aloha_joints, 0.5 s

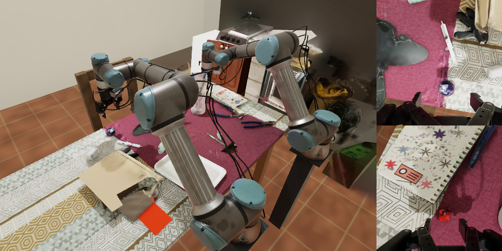R joints 83 -49 74 -116 -90 -38, 747 -269 58, 0 0 -100, -51 86 0, 54. L joints 86 -46 55 -103 -89 -17, 805 392 152, 6 2 -100, -23 97 0, 88. Camera -199 759 875, 57 -52 -63, -67 -74 0
[1.501, -0.803, 0.965, -1.794, -1.550, -0.289, 1.00, 1.440, -0.847, 1.292, -2.017, -1.575, -0.660, 0.62]

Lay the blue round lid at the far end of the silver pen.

[1.538, -0.574, 0.804, -1.802, -1.573, -0.295, 1.00, 1.440, -0.847, 1.292, -2.017, -1.575, -0.660, 0.62]
